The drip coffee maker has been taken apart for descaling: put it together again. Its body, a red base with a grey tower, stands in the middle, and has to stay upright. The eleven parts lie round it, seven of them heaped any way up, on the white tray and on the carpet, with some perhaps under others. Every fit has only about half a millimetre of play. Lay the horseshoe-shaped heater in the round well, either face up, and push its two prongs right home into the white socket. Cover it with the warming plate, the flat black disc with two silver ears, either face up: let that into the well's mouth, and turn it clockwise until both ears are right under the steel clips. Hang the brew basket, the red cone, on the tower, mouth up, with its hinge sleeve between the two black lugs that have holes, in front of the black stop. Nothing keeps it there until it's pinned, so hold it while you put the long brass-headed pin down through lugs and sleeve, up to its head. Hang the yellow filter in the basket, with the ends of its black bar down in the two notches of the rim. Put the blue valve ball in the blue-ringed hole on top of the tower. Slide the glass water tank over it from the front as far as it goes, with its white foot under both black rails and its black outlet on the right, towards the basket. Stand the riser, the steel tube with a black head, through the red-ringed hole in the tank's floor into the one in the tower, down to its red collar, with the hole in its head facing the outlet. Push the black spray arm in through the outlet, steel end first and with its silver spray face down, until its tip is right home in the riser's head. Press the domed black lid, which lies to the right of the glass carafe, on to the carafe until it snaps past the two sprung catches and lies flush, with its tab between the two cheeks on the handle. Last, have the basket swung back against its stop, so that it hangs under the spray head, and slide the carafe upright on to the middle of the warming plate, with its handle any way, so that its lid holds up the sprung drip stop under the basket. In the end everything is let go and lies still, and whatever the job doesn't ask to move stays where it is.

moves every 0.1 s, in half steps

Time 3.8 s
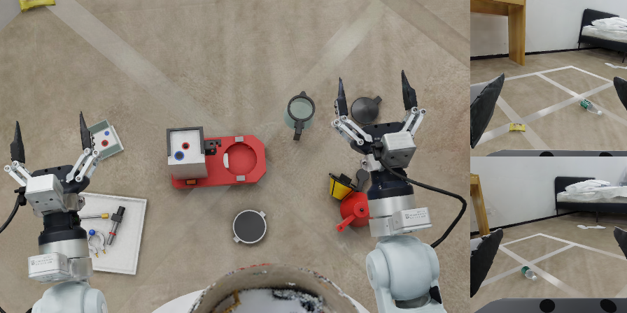C575 R554728346486485598599506516095e580745183 L432729328483494598598493516095e462743165

R498508500488498499500 L499530490488500499500
R496516502476496495500 L496560481474500497500
R496504500480496496500e569492516 L496556479474500499500e439474471
R496502500480496496500e584492526 L496550481476502499500e421472473
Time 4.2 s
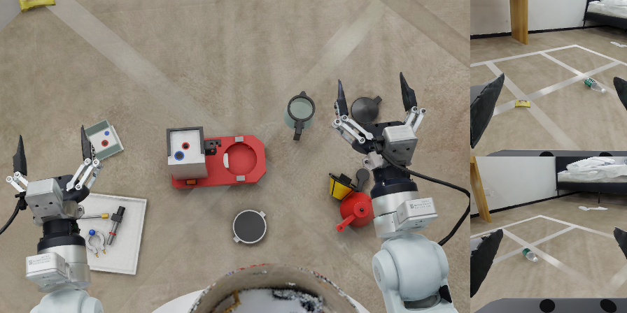C575 R554732346483501599598507516095e586744184 L431740325483510598598494517095e456740161

R490512501475492493500 L504564480472504499500
R494504501480494496500 L498556480476502499500
R496502502482496496500e540504533 L496554479476502497500e443478489
R494514501476496495500e547506546 L496562479474502497500e428478494
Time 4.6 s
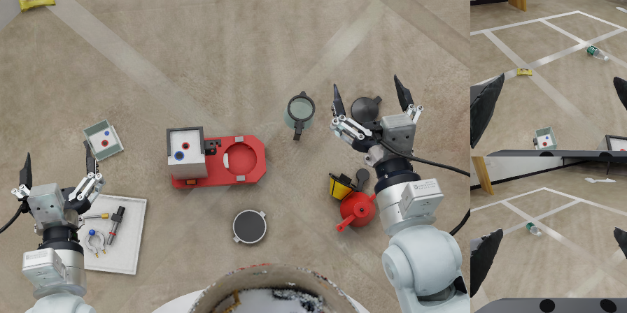C575 R552736346480519596598507519095e595745191 L430753321485529594598496517095e446736159

R492508501480496496500 L500554482476502499500
R494510503480496498500 L500556480476502499500
R494518503476496497500e545510566 L498562480474502499500e455494509
R497512506480498496500e601480582 L494554483476502497500e448494512
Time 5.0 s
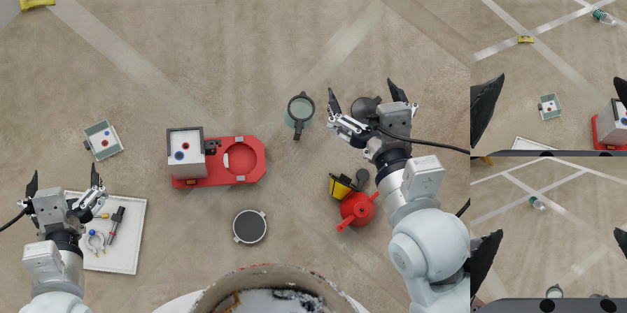C575 R551740346478534591597509520095e601748200 L430764316486545588599497517095e439735159

R492518503481494494500 L498556484476502497500
R488528503475494493500 L494562479472502499500
R493524505479496492500e599444604 L496554483476502499500e451498521
R493528507481496492500 L494552485478502499500e425488526
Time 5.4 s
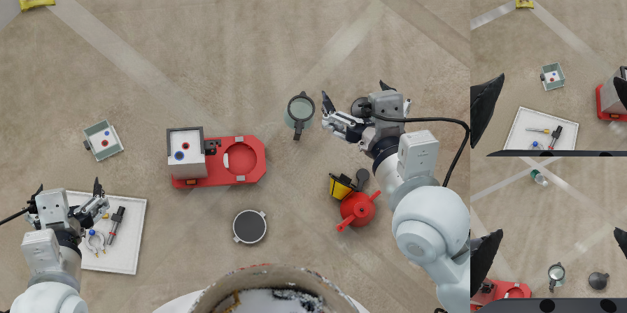C575 R548746346476552582597510522095e625737223 L430778312489563577599498515095e429734164

R487542505474496495500 L498566480472504497500
R491536507478496495500e541460581 L496558481476502497500
R493544509481498494500e527466576 L494556481476504499500e396462550
R487560507474498495500 L499566478472504499500e390458564
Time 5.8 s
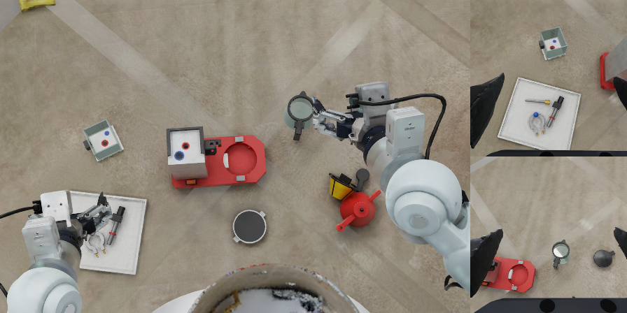C575 R545755346476566571597511523095e631731239 L429791307493577564599498514095e410729172

R487556507476498495500 L492556483476504501500
R487556511482500496500e495494558 L497530492488502501500
R481566508483502494500e488500555 L498508500e461474524
R483572506479502494500 Le451462525
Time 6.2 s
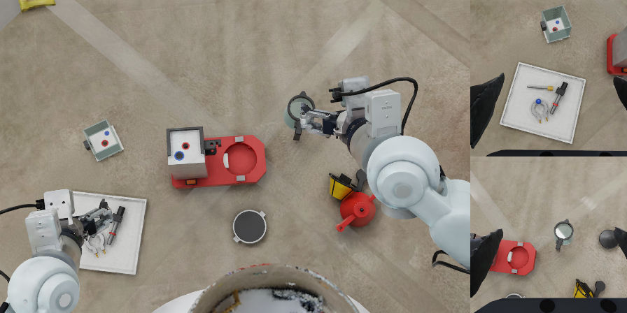C575 R542768347478577560597511521095e629731251 L429796306493581558599499513095e400724179

R487544505486500496500
R489544507489502495500e491496541
R483560504483504494500e482496554 Le465468522
R483570506479504492500 Le450454532
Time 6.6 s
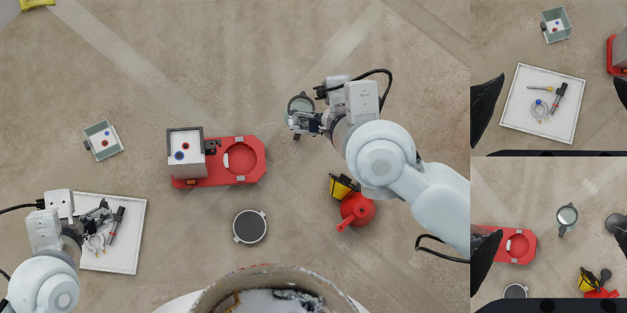C575 R539777348481583552598510519095e626732258 L429796306493581558599499513095e395720182

R489544507487502494500
R489536505487502492500e487488547
R492540503483502490500e485482559 Le458458531
R493540507485502490500 Le451448541
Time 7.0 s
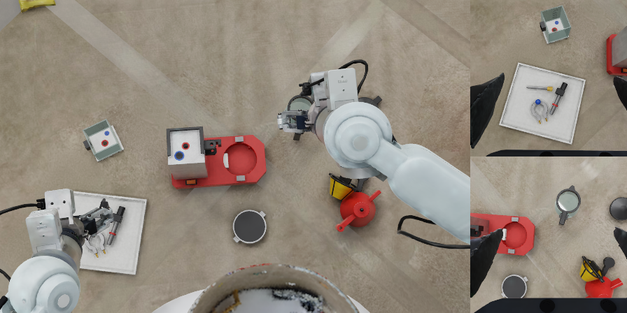C575 R536786348486590542598507516095e621732268 L429796306493581558599499513095e390716185

R493534505487502492500 L496500498
R496518502492500497500e500476534
R498514504492500497500e505464541 Le471464527
R504516504491502493500 Le466460532
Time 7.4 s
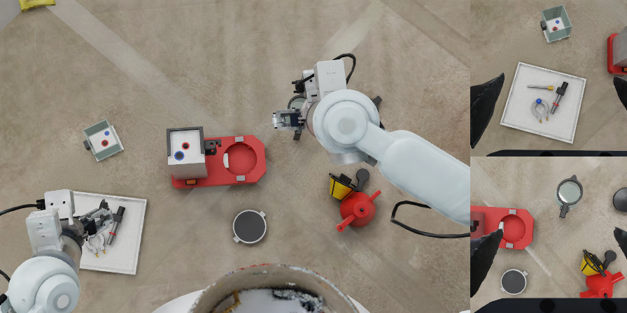C575 R535792349490593535599505515095e619728276 L429796306493581558599499513095e386711189

R500518504491502493500
R494516501491500495500e491476539
R498514502491502495500e495466544
R503512506493502493500 Le482476520
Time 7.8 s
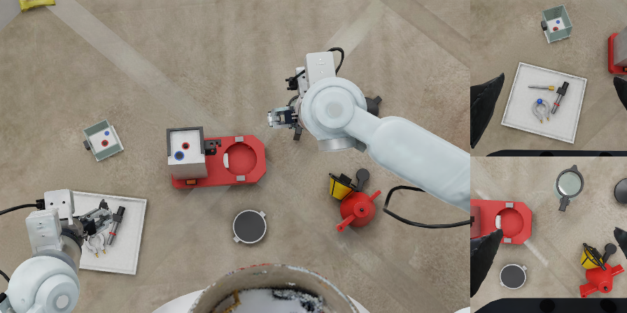C575 R534794349494596528599502514095e616725283 L429796305493581558599499513095e385709191

R502514504493500493500 Le482476520
R496508502e495482522
R500504502e504480515
R504500502
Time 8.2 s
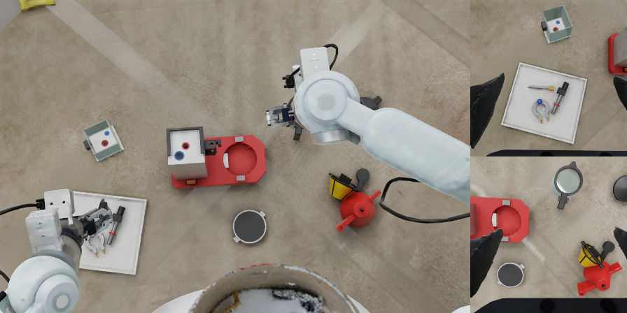C575 R533796349496597526599500514095e615723286 L429796305493581558599499513095e383707192

hold
hold
hold
hold
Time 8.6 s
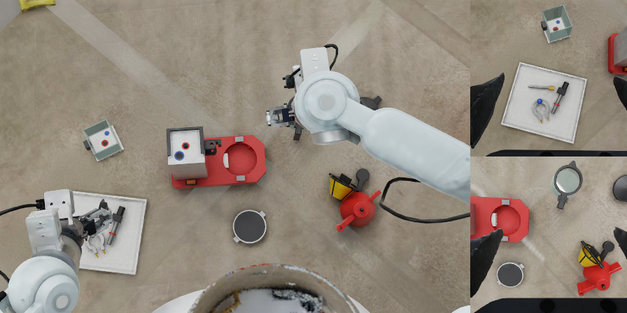C575 R533796349496597526599500514095e615723286 L429796305493581558599499513095e383707193

hold
L498518498493512507460
L494536495486524515460
L490542497484528516460
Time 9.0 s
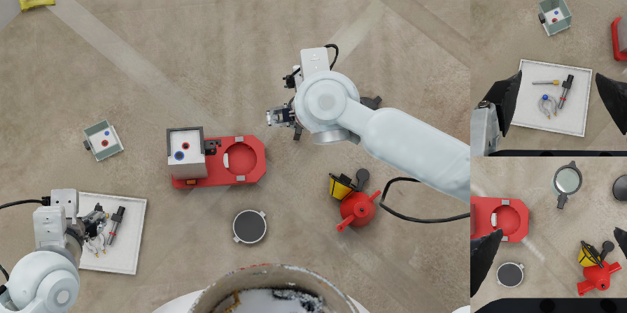C575 R534796349496597526599500514095e615722286 L429801305494585553600506501061e382707196

L490542497484528514466e483490544
L490542497484528514479e482486548
L487542494484530516489
L491544495484530514500
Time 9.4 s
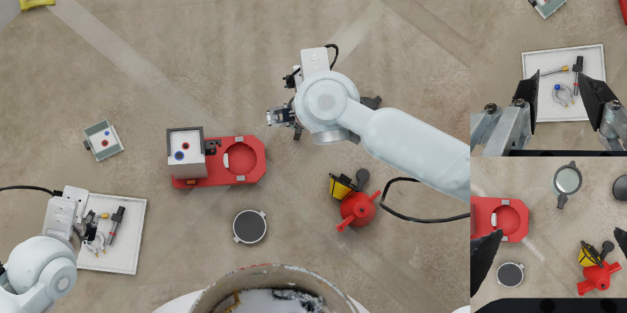C575 R534796349496597526599500514095e615722286 L427809303496590544596516477035e379706205

L490544497482530512500
L493544495483530510500e474460584
L482540496484530512500
L487542494484532512500
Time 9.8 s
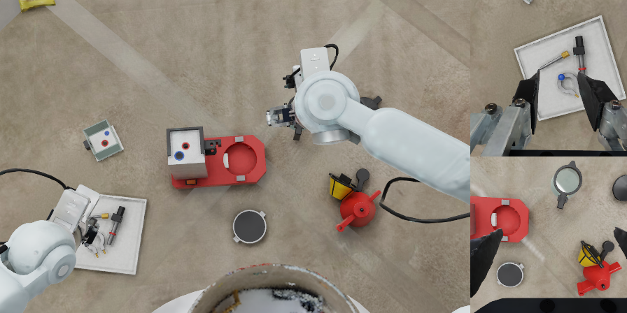C575 R534796349496597526599500514095e615722286 L427817302498594535588518457034e376701217

L486542496485532510500
L486544496485532510500
L488544497485532510500
L488542497485532508500
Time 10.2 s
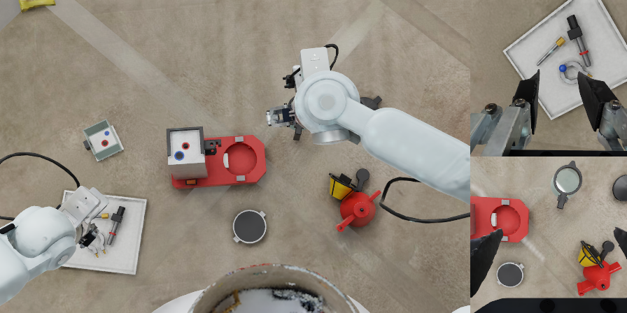C575 R534796349496597526599500514095e615722286 L426827301499597523572517432034e376696235

L486540496485532506500
L487542494485532506500
L486542496485534506500
L488542497485534504500
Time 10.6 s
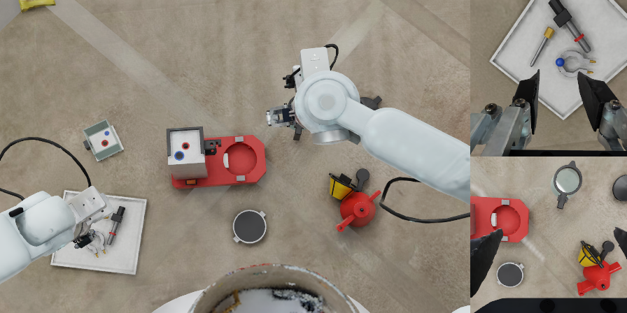C575 R534796349496597526599500514095e615722286 L425835299500599512551511415034e379696245

L488542499486532502500e521496563
L488544497486532502500e524494567
L484538500488530503500
L486524500492518503500
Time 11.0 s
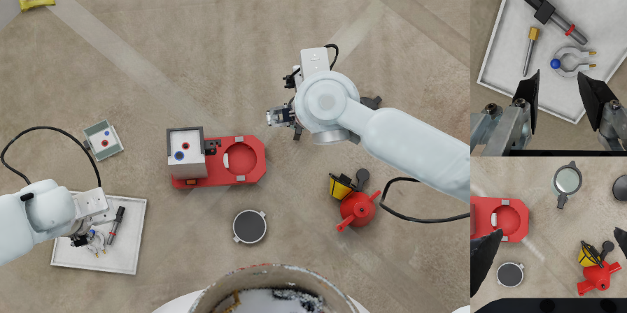C575 R534796349496597526599500514095e615722286 L423843299501600503532502405034e383696256

L488520501496510502500
L496522500498508500500
L496522498
L498520496496504502500e513504524
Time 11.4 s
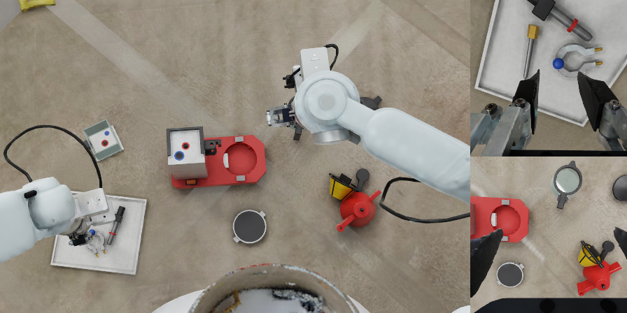C575 R534796349496597526599500514095e615722286 L423847298501600501527501404034e385698259

L498518498496506500500e515500526
L496514504
L494514499498504502500
L500514496
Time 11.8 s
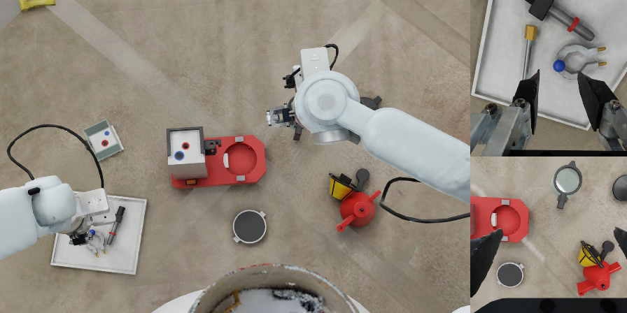C575 R534796349496597526599500514095e615722286 L422849299501600500524499403034e387698263

L500510496
L498506496
hold
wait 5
L498510500
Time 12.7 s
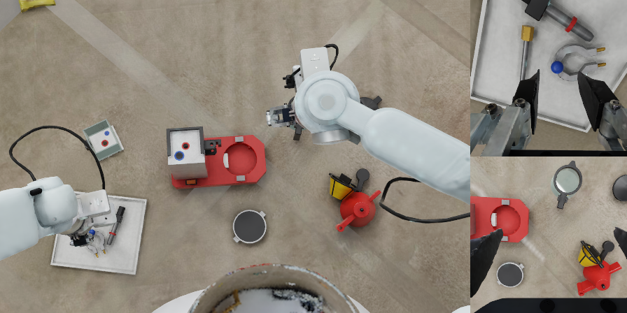C575 R534796349496597526599500514095e615722286 L422850298501600499524499403034e387699263

L498518500
L498514500
L500512502
L500512502
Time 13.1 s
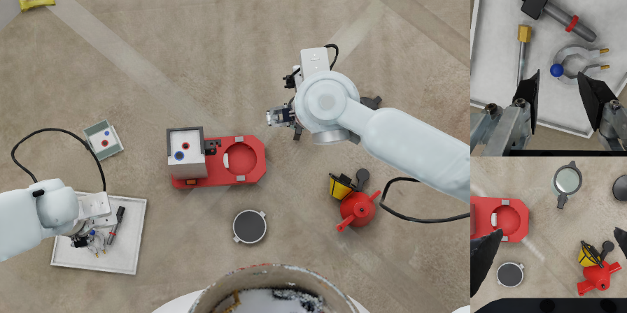C575 R534796349496597526599500514095e615722286 L422854298501600499523499403034e388701264

L500514502
L500512502
L502508504
L500506502e509498513
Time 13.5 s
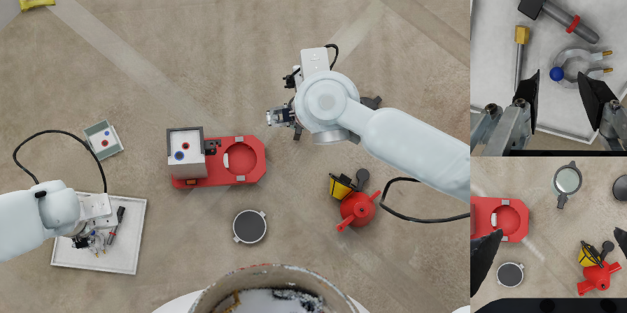C575 R534796349496597526599500514095e615722286 L422856298501600499523499403034e390703265

L500504502e507496513
L498500504
L498498504
L500498504
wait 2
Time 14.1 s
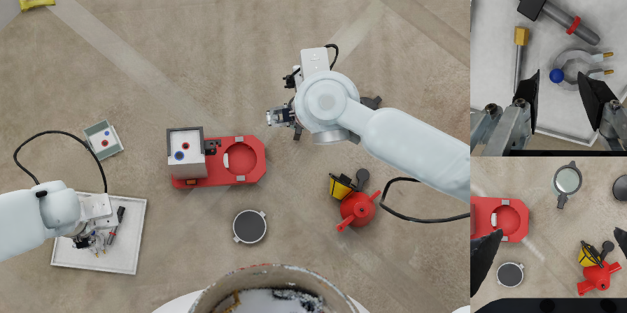C575 R534796349496597526599500514095e615722286 L422857298501600499523499403034e390702266

hold
hold
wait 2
L500500500500500500466
L500500500500500500466
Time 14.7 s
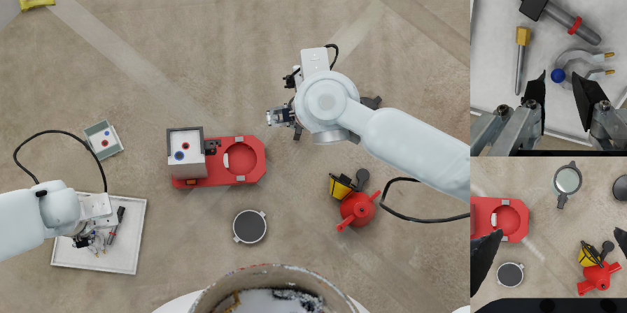C575 R534796349496597526599500514095e615722286 L422857298501600499524499403018e390702266

L500500500500500500477
L500500500500500500488
L500500500500500500488
L500500500500500500488
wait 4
R497510492500486496500 L504470502
R492520483499470492500 L509440505500504500490
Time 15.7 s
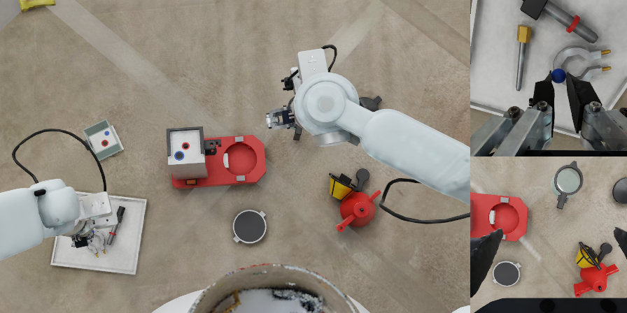C575 R533797349496597526598499518095e615722286 L422855298501600499524499403013e389701266

R494514485499480494500e506470519 L509456507
R493510489500484496500e507462523 L525464511500508498490
R497512490501478492500 L533454514498512500490
R492518481499476492500 L541442529500514498490
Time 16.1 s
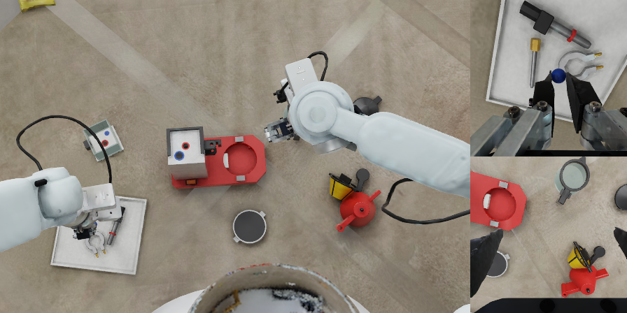C575 R532800345497597524593494535095e616717290 L427843302501600499517499401013e388693267

R489510489500486496500e501464524 L528466517500510498490
R495508491500484496500e501460526 L527466513500510500490
R495512487501478494500 L532454516500512502490e511466525
R496516483501476492500 L545442529502514498490e514458532
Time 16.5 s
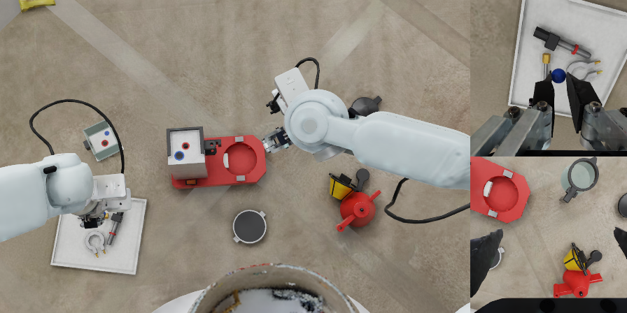C575 R531803343497597524588491547095e615710295 L433834306501600499509499400013e389688270

R493510487500484496500e492452531 L528466517500508498490
R493508491500484496500e489458529 L527470513498508500490
R493512489501478492500 L536458518498514502490
R490518483499474492500 L546446534502516500490
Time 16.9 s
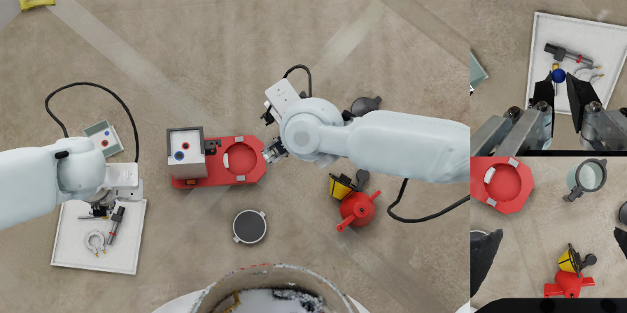C575 R529806340497597524580488559095e613702300 L439826311501600499501499400013e392682275

R493512487498484496500e480458530 L528468519500510500490
R499508492501486494500 L530472520500510500490e523472527
R495514489501478492500 L541466527500512500490e532466536
R488518481499474494500e470466529 L552456538502514498490
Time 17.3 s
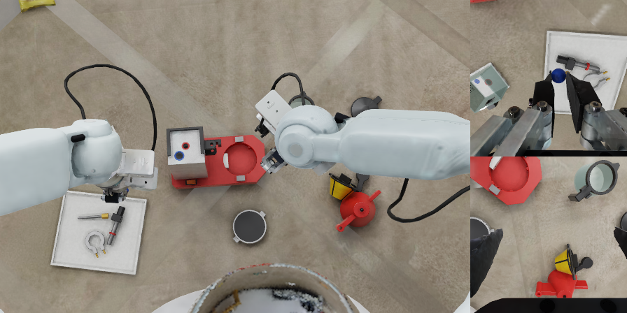C575 R528809338498597523570485570095e610696304 L447819316501600499494499400013e397677281

R495510489498486496500e475462525 L530476520500508500490
R497508494501486494500 L536484522500510500490
R493514489501478494500 L549484532498512500490
R490518483499474494500e467472522 L559476545500514498490e555478547
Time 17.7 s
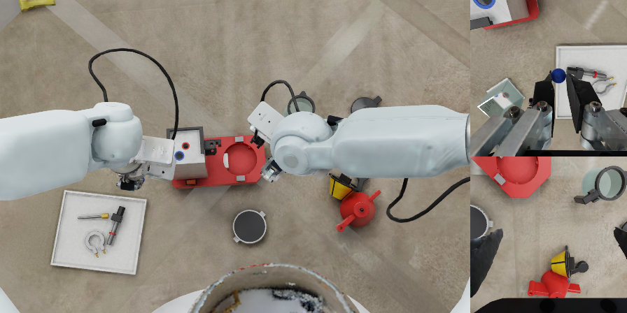C575 R527811336498597523562483577095e606692308 L454815320501600498487498401013e402675286

R497510490500484496500e469464523 L535486530502508500490e539478531
R497508494501484494500 L529496530502508502490
R494514485499478494500 L545502531500512502490
R488518481499476494500 L561498543500514500490
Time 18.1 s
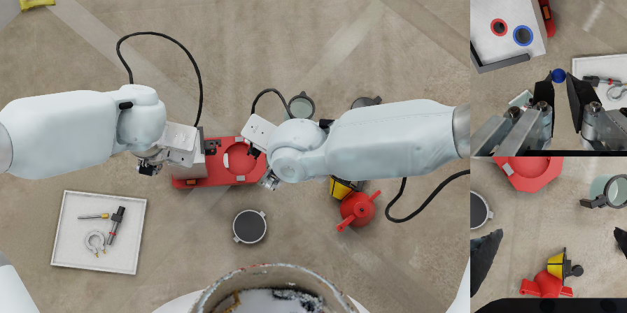C575 R525814333499598522548482586095e599687312 L465813328500600499478499403013e412672294

R495512489500486496500e457464523 L537500528500508498490
R493514487501480494500e445458526 L529520526500506500490
R496518485501466490500 L537538526500510500490e555524530
R491526475497462490500 L530526518500508500490e542514523
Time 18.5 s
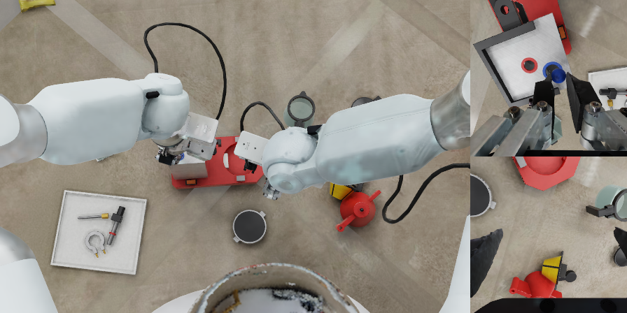C575 R524817329499598521530480593095e590681316 L473817333501600499471499404013e421675298

R489528475497464490500e429478520 L501510508
R489526477499464490500e417470521 L496504500
R492522481501462488500 L500502496
R492526479499462488500
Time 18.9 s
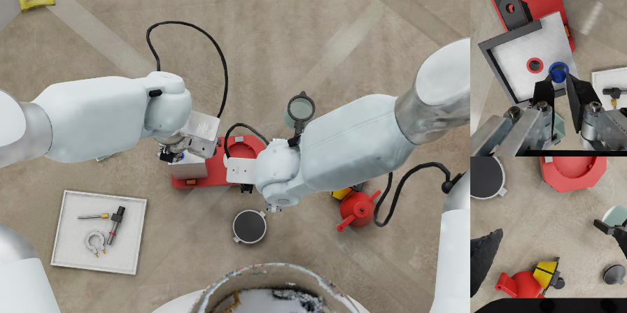C575 R521823324500598520502480598095e576678319 L473818334501600499471499404013e422675299

R489528477499462490500e422486509
R491526477499464490500e421486505
R492524479499462490500
R490526479499462492500
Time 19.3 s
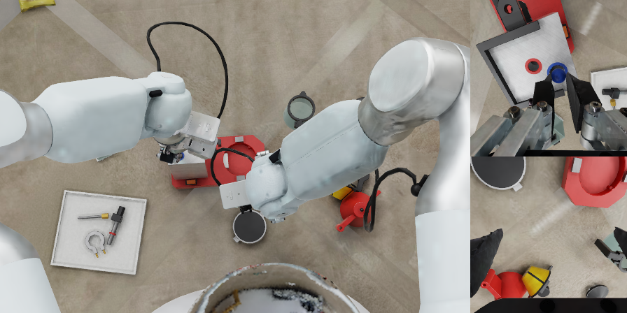C575 R519828320501598520474481595095e562677320 L473818334501600499471499404013e422676299

R489526477499464490500
R489528475497464490500
R487528474497462492500
R491526477499464492500e482528496 Le508492503
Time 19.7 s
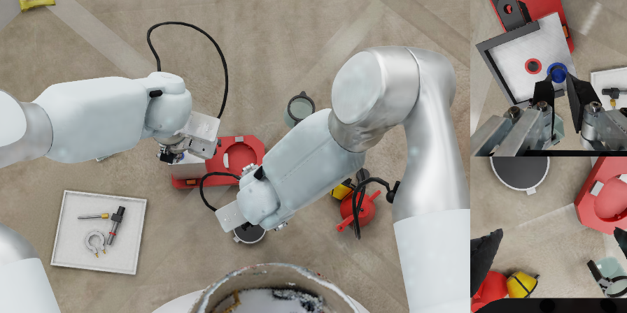C575 R516833316502598519451485586095e552678319 L473818334500600499471499404013e422676299

R491526475497464492500e498538498 Le508490503
R487528470497464492500 L498498504
R485528474497466492500
R483528470497464492500
